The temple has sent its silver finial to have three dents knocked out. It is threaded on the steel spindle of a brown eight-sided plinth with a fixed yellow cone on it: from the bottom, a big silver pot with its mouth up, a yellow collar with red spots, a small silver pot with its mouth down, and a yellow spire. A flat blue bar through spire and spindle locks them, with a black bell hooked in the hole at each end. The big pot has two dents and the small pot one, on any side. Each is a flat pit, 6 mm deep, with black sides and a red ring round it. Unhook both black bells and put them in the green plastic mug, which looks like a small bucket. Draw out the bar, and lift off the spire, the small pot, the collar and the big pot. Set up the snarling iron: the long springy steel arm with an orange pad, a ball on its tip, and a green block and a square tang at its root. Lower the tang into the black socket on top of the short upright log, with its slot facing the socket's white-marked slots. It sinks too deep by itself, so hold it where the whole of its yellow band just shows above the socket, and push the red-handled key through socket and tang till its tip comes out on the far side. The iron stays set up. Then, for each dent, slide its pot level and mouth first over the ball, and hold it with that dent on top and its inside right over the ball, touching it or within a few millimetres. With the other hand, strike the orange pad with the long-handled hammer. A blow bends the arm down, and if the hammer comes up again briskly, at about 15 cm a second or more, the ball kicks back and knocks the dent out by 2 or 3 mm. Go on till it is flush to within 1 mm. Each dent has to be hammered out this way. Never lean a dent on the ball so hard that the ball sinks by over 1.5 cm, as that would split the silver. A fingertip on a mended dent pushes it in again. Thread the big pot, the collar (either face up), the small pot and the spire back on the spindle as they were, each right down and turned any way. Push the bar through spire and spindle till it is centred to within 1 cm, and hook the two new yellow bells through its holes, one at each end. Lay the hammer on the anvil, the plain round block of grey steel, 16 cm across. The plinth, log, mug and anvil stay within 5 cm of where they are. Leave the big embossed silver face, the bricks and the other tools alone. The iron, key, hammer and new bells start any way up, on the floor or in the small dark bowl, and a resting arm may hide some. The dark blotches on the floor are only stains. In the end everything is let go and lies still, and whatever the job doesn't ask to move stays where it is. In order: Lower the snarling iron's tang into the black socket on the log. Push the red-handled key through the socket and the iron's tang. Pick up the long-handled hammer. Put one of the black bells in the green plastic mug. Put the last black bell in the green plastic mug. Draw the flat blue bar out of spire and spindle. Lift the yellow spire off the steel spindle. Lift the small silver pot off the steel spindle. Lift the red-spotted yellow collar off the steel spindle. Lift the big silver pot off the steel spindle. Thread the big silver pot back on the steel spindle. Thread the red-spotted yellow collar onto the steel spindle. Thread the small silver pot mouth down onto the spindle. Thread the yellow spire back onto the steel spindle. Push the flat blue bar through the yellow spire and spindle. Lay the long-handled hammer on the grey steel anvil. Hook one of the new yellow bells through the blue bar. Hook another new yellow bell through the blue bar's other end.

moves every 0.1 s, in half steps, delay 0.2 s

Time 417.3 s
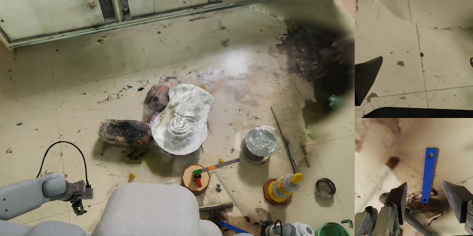C563 R589854283467593515462501408046e590736198 L403836319518598503511502401101e352692275

R498504504
R505498507
hold
hold
hold
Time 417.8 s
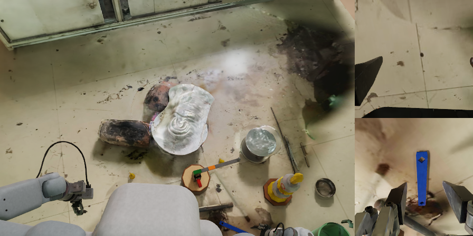C563 R588856282464592516459500409046e584741199 L403836319518598503511502401101e352692275

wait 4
R492516501500500500486
R486532504500500500486
R476546505500502502490e460542517
R475552507e452548522
R477544511
R485536510
